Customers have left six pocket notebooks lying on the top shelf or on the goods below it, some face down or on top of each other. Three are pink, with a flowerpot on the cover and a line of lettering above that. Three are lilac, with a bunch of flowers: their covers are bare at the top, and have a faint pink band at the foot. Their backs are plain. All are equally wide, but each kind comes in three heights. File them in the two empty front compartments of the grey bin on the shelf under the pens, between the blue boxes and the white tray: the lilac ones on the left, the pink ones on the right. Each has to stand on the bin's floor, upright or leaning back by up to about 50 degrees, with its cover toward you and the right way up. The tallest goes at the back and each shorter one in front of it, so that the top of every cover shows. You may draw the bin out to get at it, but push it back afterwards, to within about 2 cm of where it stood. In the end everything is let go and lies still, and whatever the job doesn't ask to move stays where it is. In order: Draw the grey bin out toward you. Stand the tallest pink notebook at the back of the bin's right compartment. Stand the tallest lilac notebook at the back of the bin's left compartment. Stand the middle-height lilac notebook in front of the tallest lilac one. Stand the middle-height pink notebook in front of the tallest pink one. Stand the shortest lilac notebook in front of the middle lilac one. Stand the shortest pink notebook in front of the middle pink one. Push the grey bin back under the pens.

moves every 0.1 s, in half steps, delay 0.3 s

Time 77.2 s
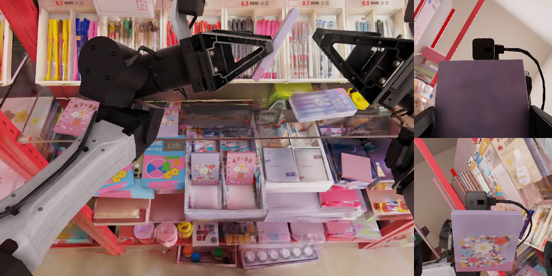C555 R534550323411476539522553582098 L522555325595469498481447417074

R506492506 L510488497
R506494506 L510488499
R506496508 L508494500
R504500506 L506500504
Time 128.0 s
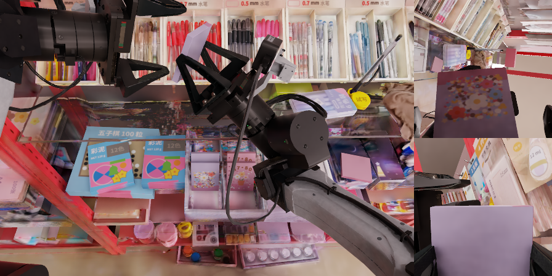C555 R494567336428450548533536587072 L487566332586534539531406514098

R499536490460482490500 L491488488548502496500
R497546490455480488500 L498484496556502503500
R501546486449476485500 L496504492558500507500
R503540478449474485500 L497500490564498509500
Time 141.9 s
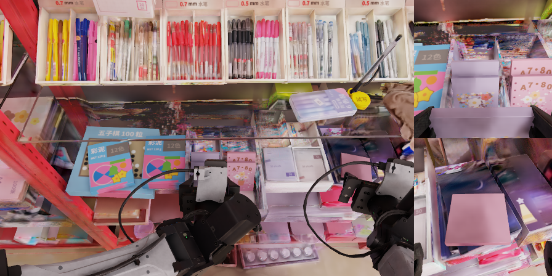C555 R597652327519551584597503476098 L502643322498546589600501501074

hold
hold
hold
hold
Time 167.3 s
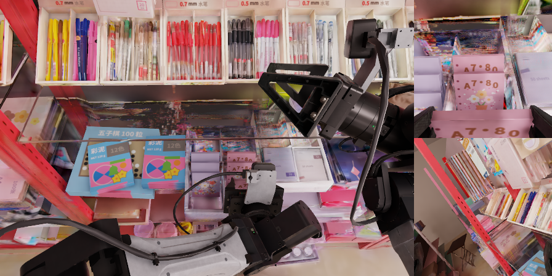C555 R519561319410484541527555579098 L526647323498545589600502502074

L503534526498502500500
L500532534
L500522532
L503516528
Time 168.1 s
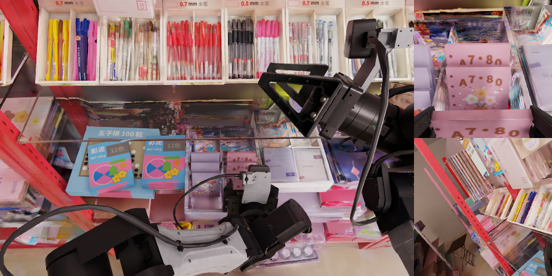C555 R519561319410484541527555579098 L526655328497544590600500503074

L503512520498504502500
L503514518
L501514516
L503508514
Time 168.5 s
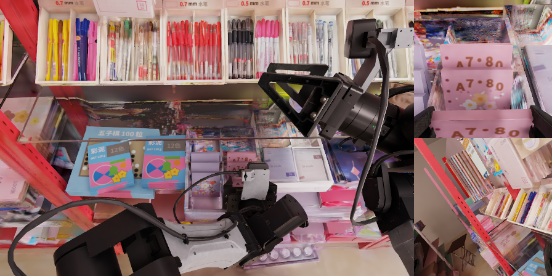C555 R519561319410484541527555579098 L526658330497544590600501503074

L503504512
L503502510
L502502508
L502502508
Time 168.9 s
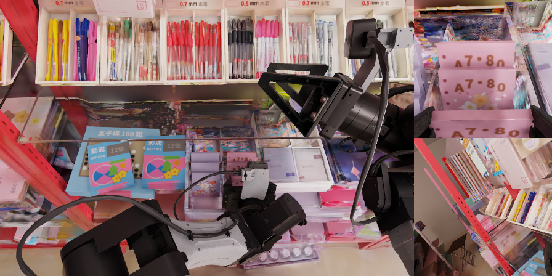C555 R519561319410484541527555579098 L526659331497544590600502503074

L502502508
L502502508
L502502504
hold
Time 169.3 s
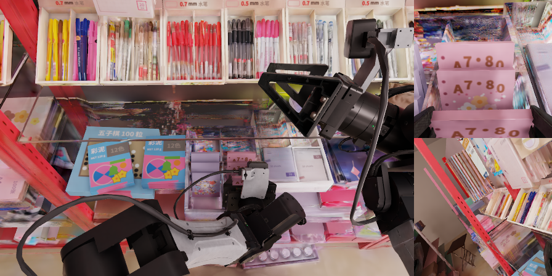C555 R519561319410484541527555579098 L526659332497544590600502502074

hold
hold
hold
hold
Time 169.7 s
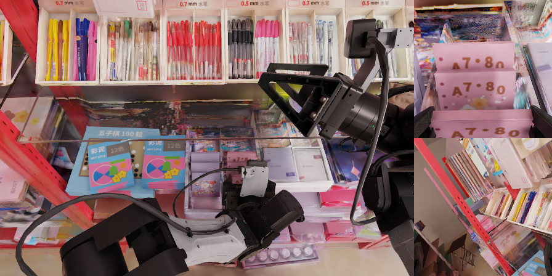C555 R519561319410484541527555579098 L526660332498545589600502501074

L500498500500500500517
L500498500500500500517
L500498500500500500511
hold
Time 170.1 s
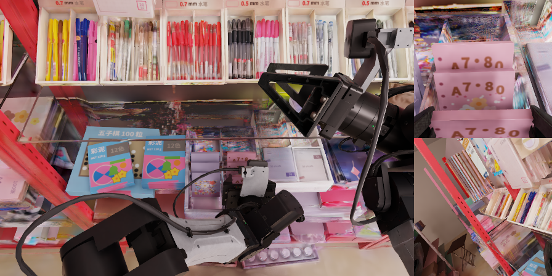C555 R519561319410484541527555579098 L526660332498545589600502501079

hold
hold
L491490474500496504500
L483480445500494508500
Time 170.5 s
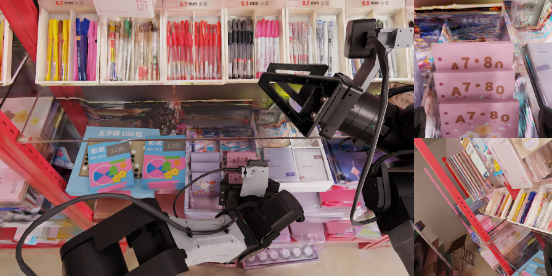C555 R519561319410484541527555579098 L526660332498545589600502501090

L481478447502494508500
L487466431502496504500
L490462425500496500500
L487466431
L470474428498496498500
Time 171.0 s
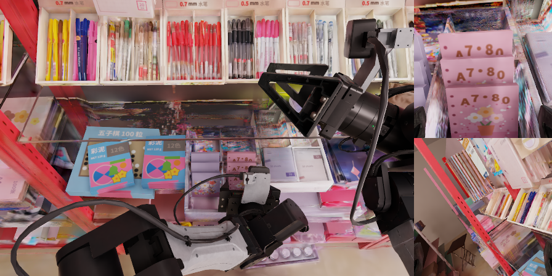C555 R519561319410484541527555579098 L526659326497546589600505501090

L449482431494496498500
L441486437494494498500
L443490431494496496500
L450494425492496492500
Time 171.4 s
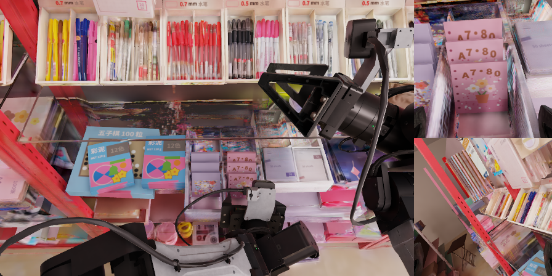C555 R519561319410484541527555579098 L525656316498548588600505499090

L459516434495498490500
L474532453497498490500
L481548479498496494500
L488552497500496498500
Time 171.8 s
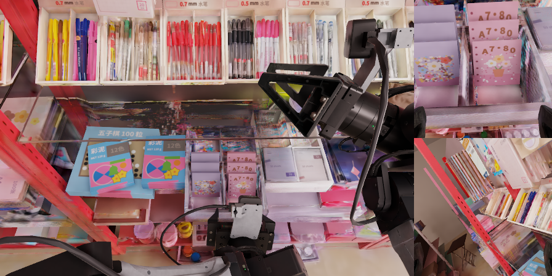C555 R519561319410484541527555579098 L518656305500552586600501499090

L492548510
L493540518500498500500
L493524524
L495514528500500502500
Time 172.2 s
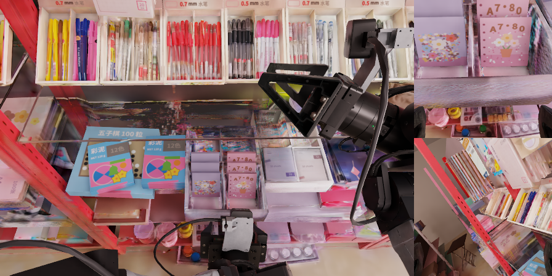C555 R519561319410484541527555579098 L516664303500553585600501500090

L497510524
L499508522
L499508526498504504500
L498506530
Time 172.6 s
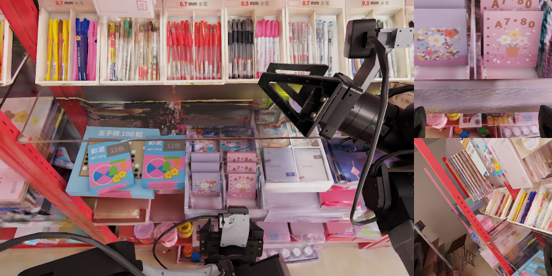C555 R519561319410484541527555579098 L515666307499552585600499501090

L500504540500504502500
L502500548
L507496552502502498500
L511490555
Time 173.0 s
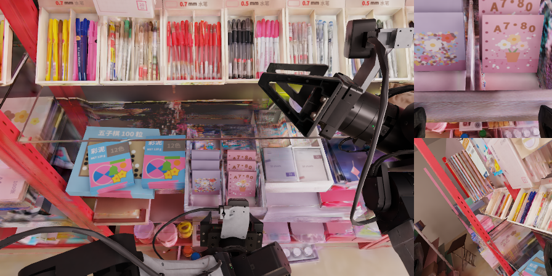C555 R519561319410484541527555579098 L516666311500553585600500500090

L511488555
L511488557
L507488556
L503490556504500498500
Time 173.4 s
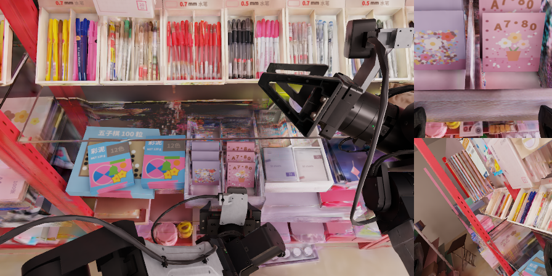C555 R519561319410484541527555579098 L515666319500553585600500500090

L498498538502500500500
L493506518500500504500
L496504506
L496504504
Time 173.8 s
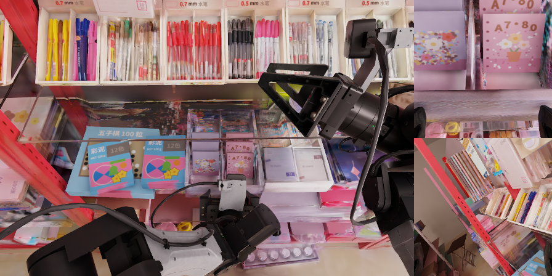C555 R519561319410484541527555579098 L515667326499553585600500500090

L489498475500498506500
L481492447499496510500
L474488427499494514500
L482450417502494508500
L488416423504494500500
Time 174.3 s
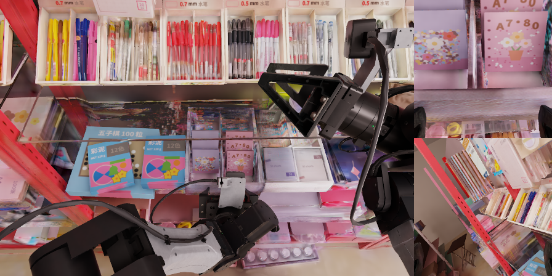C555 R519561319410484541527555579098 L514667325498554584600503501090

L493396434506494494500
L499388442504494490500
L492424464504494494500
L483462479502494500500
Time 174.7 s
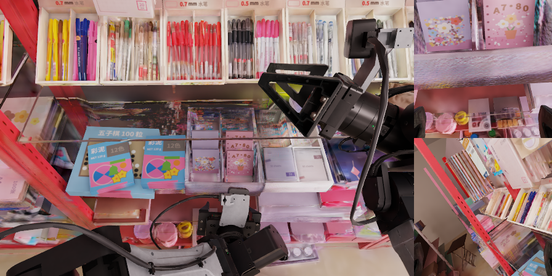C555 R519561319410484541527555579098 L515659312499554584600504498090

L476488491502494506500
L482492493502494504500
L488488495504496502500
L490486498504496500500
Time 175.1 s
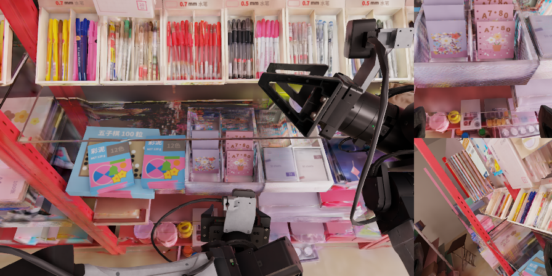C555 R519561319410484541527555579098 L516651308501554584600501499090

L494486500
L498486500
L502488498
L504490498
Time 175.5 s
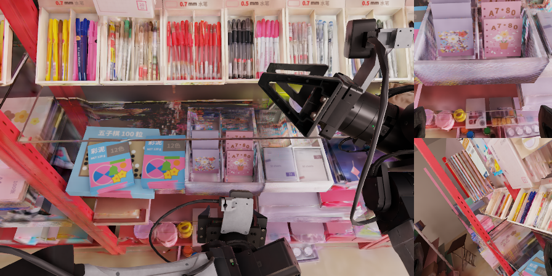C555 R519561319410484541527555579098 L514651308498554584600503501090

L504494500
hold
hold
hold
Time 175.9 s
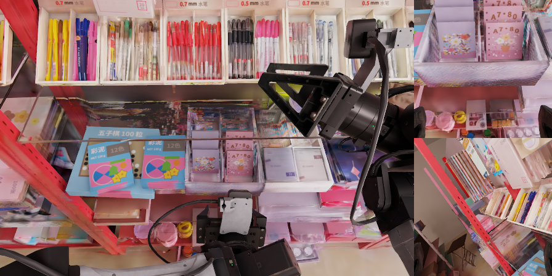C555 R519561319410484541527555579098 L514650307498553585600502501090

hold
hold
hold
hold
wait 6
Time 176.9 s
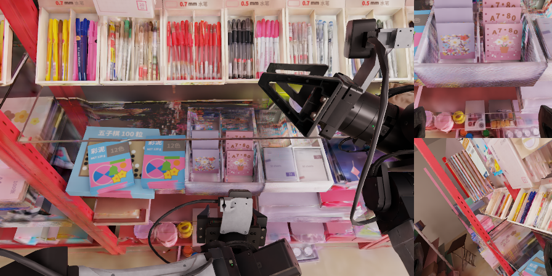C555 R519561319410484541527555579098 L514649307498553585600501501090

hold
hold
hold
hold
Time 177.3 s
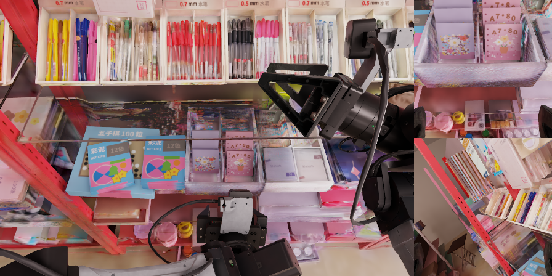C555 R519561319410484541527555579098 L514649307498553585600501501090

done
